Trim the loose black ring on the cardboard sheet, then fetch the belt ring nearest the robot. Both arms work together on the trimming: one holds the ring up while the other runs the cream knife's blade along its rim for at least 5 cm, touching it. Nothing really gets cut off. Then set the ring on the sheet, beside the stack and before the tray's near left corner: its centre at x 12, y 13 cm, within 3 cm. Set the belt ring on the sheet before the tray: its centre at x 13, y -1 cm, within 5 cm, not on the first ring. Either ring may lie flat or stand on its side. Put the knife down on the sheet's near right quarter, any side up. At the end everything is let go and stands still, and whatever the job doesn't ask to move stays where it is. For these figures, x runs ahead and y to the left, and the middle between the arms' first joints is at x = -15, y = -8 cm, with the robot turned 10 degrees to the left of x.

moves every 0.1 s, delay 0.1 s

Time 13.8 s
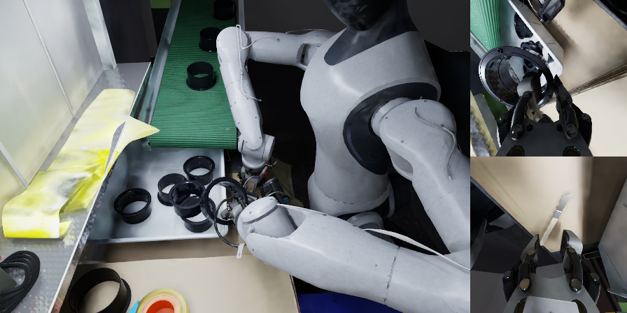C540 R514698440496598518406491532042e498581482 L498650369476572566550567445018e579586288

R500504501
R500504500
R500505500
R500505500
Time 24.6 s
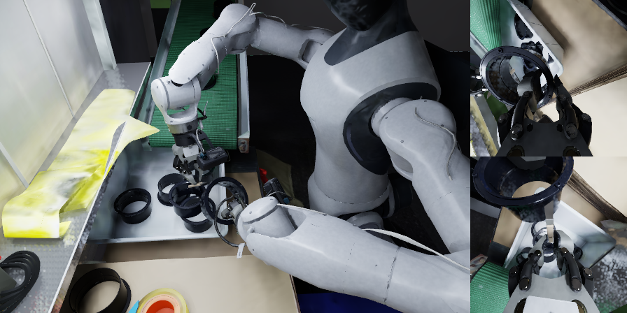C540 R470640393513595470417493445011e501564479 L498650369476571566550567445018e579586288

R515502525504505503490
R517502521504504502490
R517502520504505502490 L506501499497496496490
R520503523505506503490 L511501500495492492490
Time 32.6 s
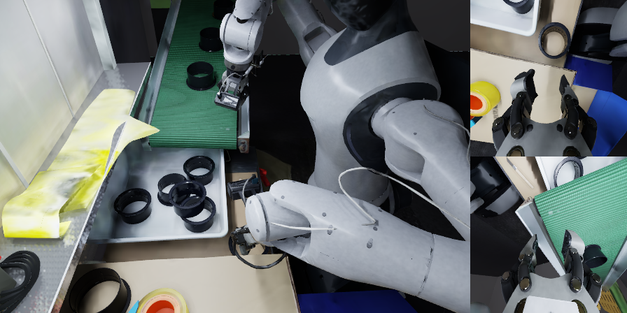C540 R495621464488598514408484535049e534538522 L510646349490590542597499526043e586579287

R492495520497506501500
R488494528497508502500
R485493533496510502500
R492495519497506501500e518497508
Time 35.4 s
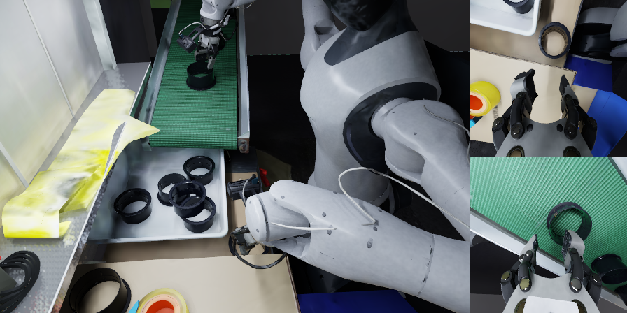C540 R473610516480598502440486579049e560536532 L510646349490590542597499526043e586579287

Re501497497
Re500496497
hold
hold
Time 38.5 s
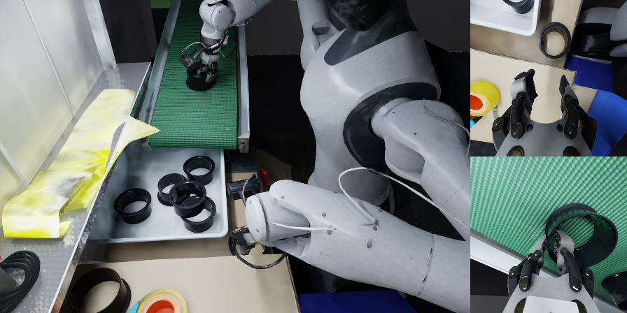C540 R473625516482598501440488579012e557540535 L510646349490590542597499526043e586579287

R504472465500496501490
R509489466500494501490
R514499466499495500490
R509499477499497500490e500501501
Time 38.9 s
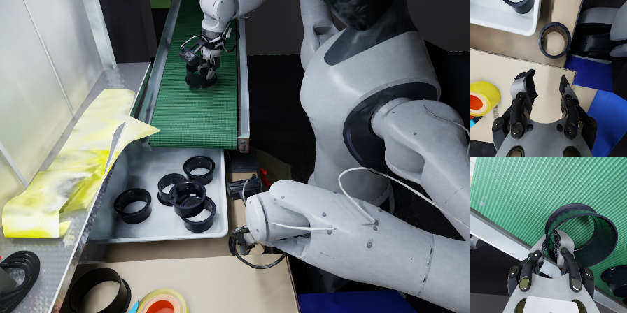C540 R476618501481598499436488576012e557536532 L510646349490590542597499526043e586579287

R508500478500496500490e498502501
R511501470499495500490
R514502464499495499490
R509501477500497500490
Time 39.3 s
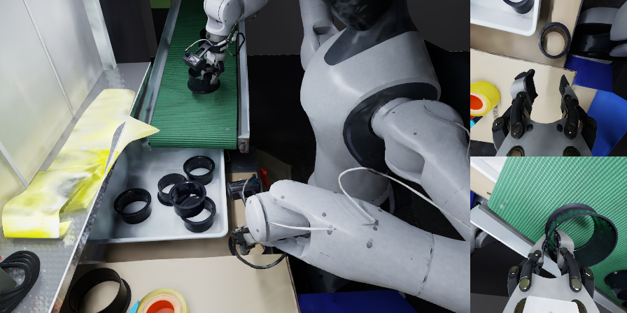C540 R480617490481598497433489573012e557535531 L510646349490590542597499526043e586579287

R509502478500496500490
R511502471499495499490
R514502466499494499490
R509502478500497500490e493501499
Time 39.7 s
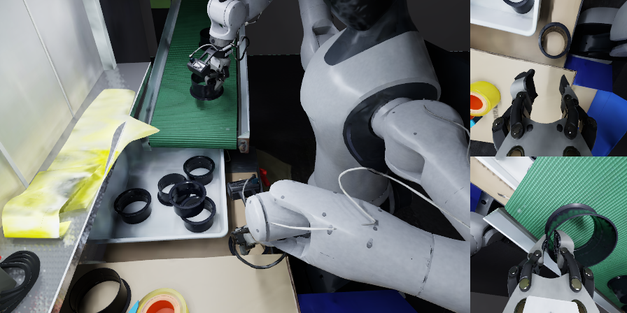C540 R484618479482598494428491569012e555533528 L510646349490590542597499526043e586579287

R509502478500497500490e492502499
R512502470499495499490
R514502465499494499490
R509502478500496500490
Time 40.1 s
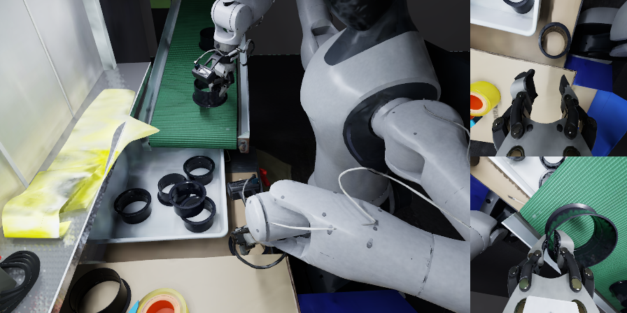C540 R488618468482598492425492565012e551532526 L510646349490590542597499526043e586579287

R509502478500496500490
R512502471499496500490
R514502466499495500490e486497489
R510502478500496499490e488500494
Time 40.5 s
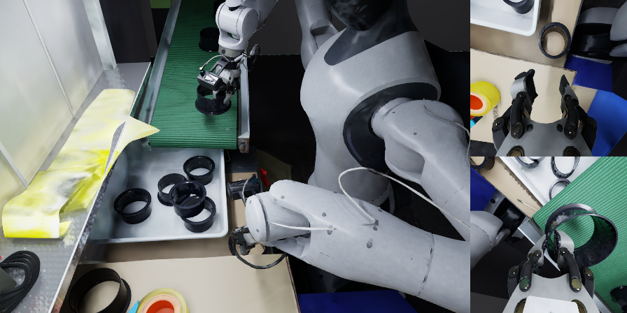C540 R492618457482598490422492561012e548530521 L510646349490590542597499526043e586579287

R510503477499496499490
R512502471499496499490
R514502466500495500490
R509502478500496500490
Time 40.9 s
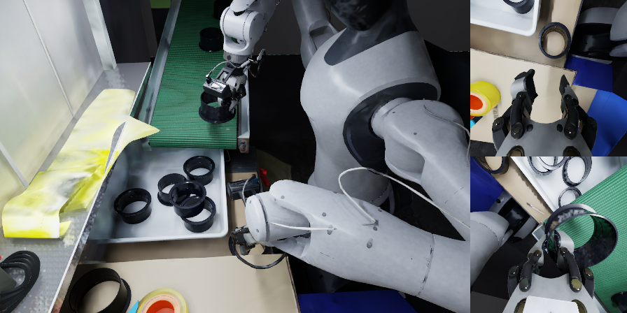C540 R496618446484598488418494557012e543528516 L510646349490590542597499526043e586579287

R510505479500495500490e487500490
R513507472499495499490e483501486
R516508467499494499490
R510505479500496500490
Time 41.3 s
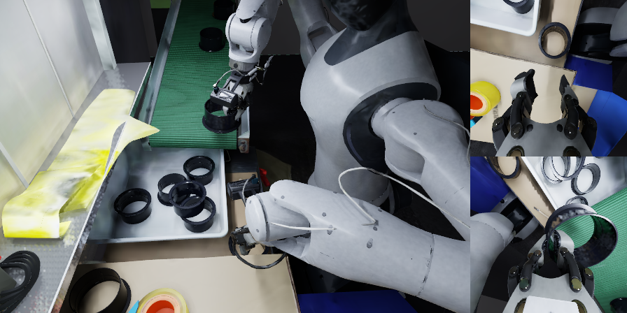C540 R500620435485598485415495552012e538527510 L510646349490590542597499526043e586579287

R510509480500496500490
R513513475499495499490
R517517472499493499490e480504480
R511511482499496500490e485505488
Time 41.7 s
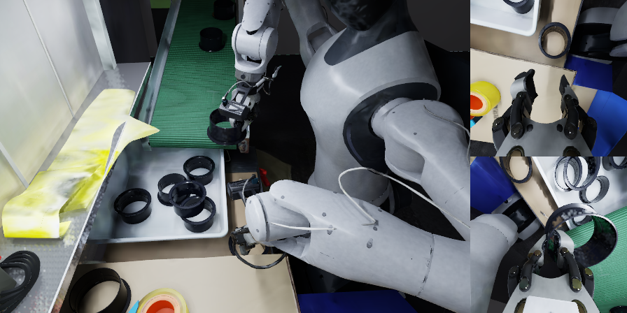C540 R505625425486598483411495546012e533527503 L510646349490590542597499526043e586579287

R512515484499495499490
R514521480499494499490
R518526479500493499490
R513518487500495499490
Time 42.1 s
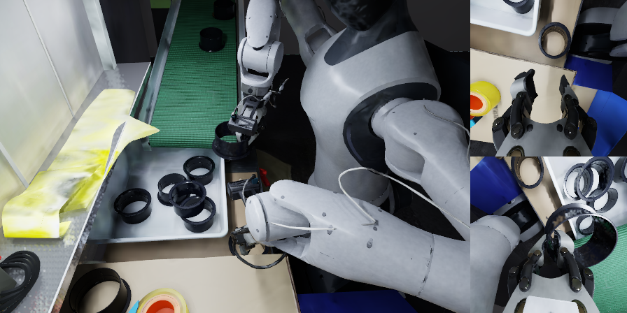C540 R509632417488597480408497540012e527529496 L510646349490590542597499526043e586579287

R513520490500495499490
R514526487499494500490
R518532486499493499490e477517480
R512521492500495499490e483515489
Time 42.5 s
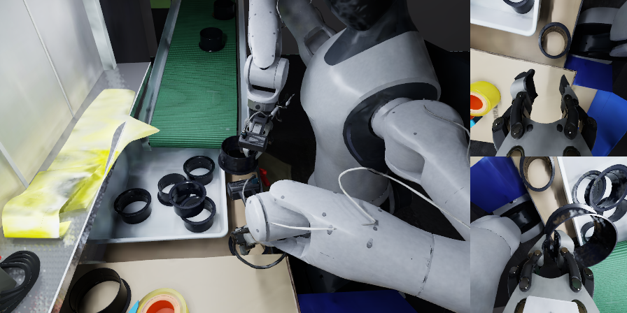C540 R514641412489597478405497532012e522532489 L510646349490590542597499526043e586579287

R513522492500495499490
R513527489499494500490
R517533489499494499490
R511523494500496499490
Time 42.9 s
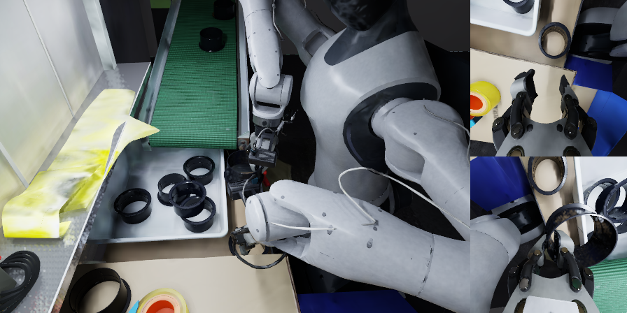C540 R519651407491596475403498526012e515538482 L510646349490590542597499526043e586579287

R509524496501497499490e486519487
R507530493499497500490e483525484
R511537493499496498490
R508525497
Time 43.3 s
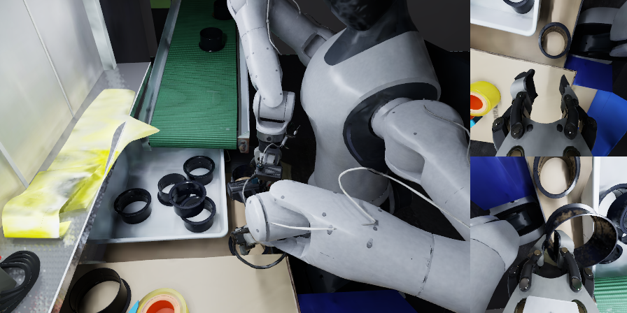C540 R522662404493596474402499521012e510545476 L510646349490590542597499526043e586579287

R504525500
R501532499
R502538501
R503525501e490523493
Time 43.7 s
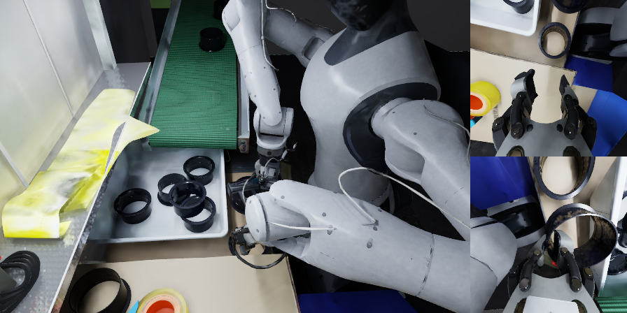C540 R522673404494596474402499520012e506553470 L510646349490590542597499526043e586579287

R500524501e491524495
R498527498
R498527500
R499521500
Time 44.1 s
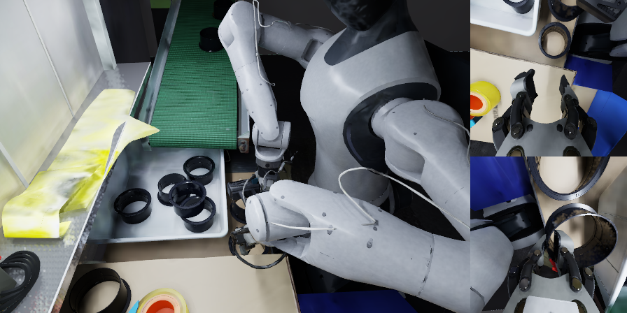C540 R522683403494596474402499520012e503562467 L510646349490590542597499526043e586579287

R497516499
R496513498
R497511498
R498510499
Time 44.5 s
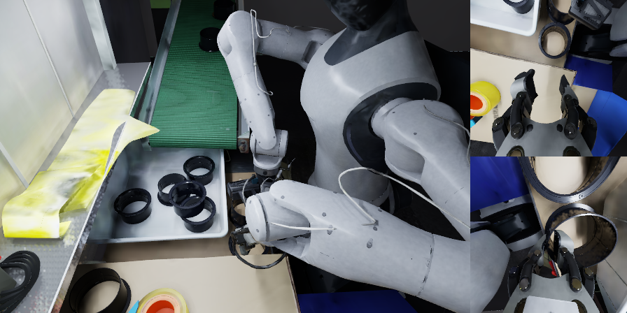C540 R520688403494596474402499520012e502566465 L510646349490590542597499526043e586579287

R498508499e497510501
R498507499e498509502
R498506499
R498506499
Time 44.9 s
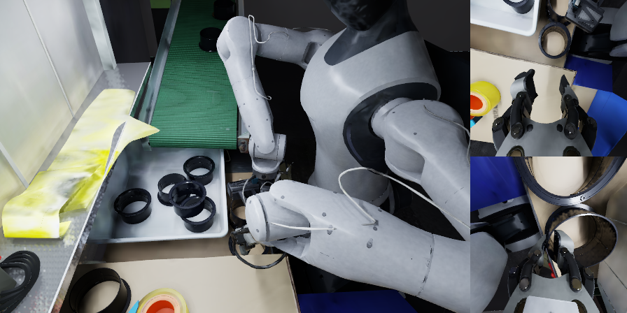C540 R519691402494596474402499520012e501569464 L510646349490590542597499526043e586579287

R498506500
R499504500500499500531
R500502500500500500531
R500501500500500500524
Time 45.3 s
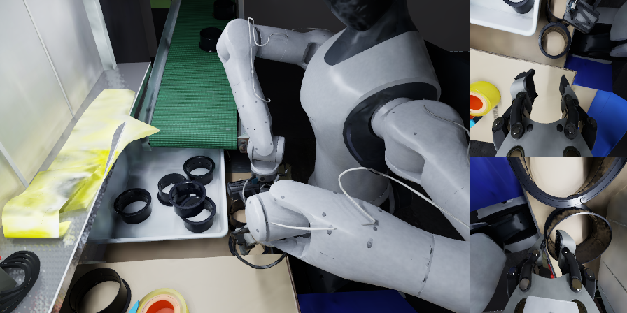C540 R519693402494596474402499520036e501570464 L510646349490590542597499526043e586579287

R500500500500500500506
hold
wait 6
R500484501
R500468501
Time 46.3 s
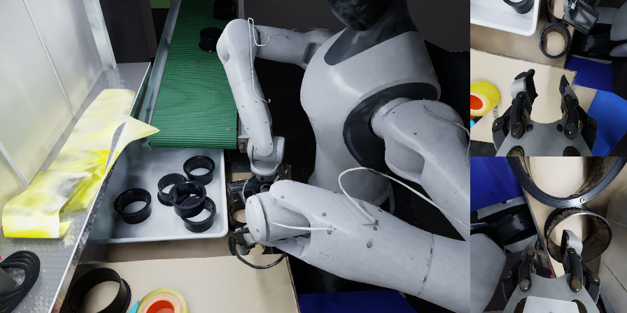C540 R519691403494597475402500520041e502568465 L510646349490590542597499526043e586579287

R498460501
R497460503
R496460506e505476527
R495460507e506478530
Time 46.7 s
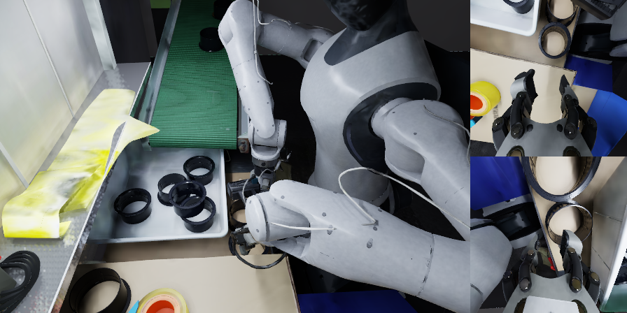C540 R519675405494597475402499520041e503558471 L510646349490590542597499526043e586579287

R496475503
R498491500
hold
hold
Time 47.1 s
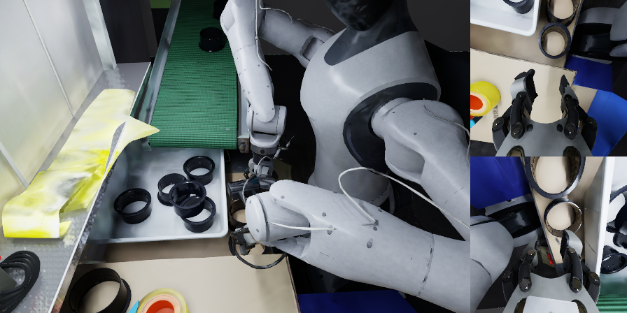C540 R518669405494596474402499520041e505554477 L510646349490590542597499526043e586579287

hold
hold
hold
hold
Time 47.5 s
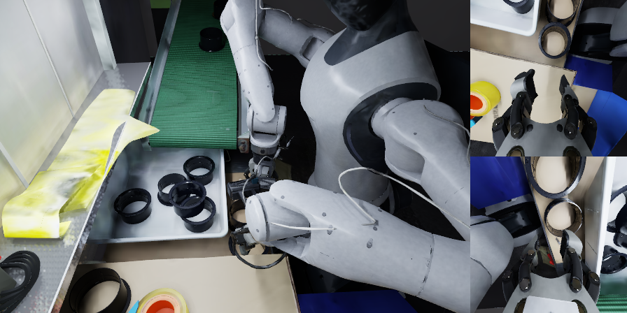C540 R518669405494596474402499520041e505554477 L510646349490590542597499526043e586579287

hold
hold
hold
hold
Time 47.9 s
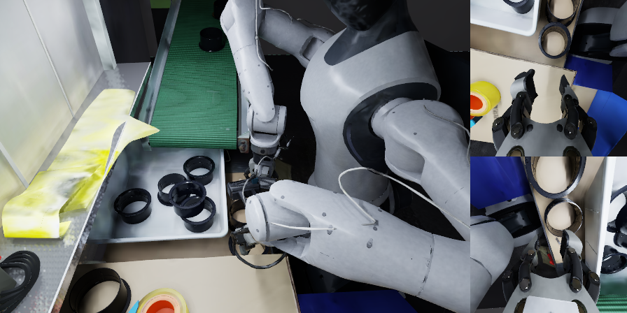C540 R518669405494596474402499520041e505554477 L510646349490590542597499526043e586579287

hold
hold
hold
hold
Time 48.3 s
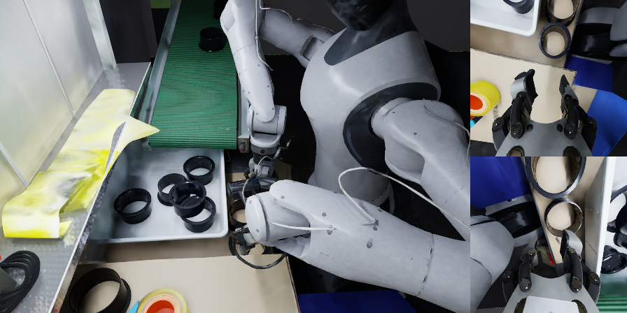C540 R518669405494596474402499520041e505554477 L510646349490590542597499526043e586579287

done
